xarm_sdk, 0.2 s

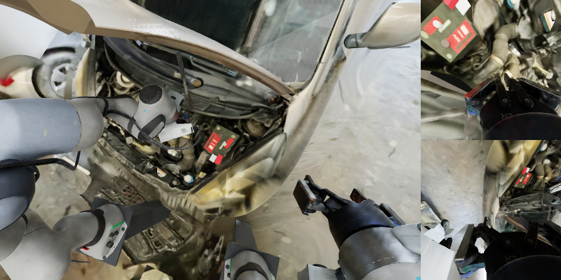R 345 -362 1204, 48 2 -88, 3 100 3, 88. L 481 136 785, -1 4 -100, -55 84 4, 18. Camera 305 -181 1631, 17 18 -97, 26 -96 -13
right.set_servo_cartesian([345.4, -362.4, 1204.5, 177.8, 28.7, 177.2])
right.set_gripper_position(845)
left.set_servo_cartesian([480.7, 135.9, 784.5, 177.8, 0.5, -146.7])
left.set_gripper_position(170)

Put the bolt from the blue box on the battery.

left.set_servo_cartesian([493.0, 224.5, 790.3, 180.0, 0.0, -141.3])
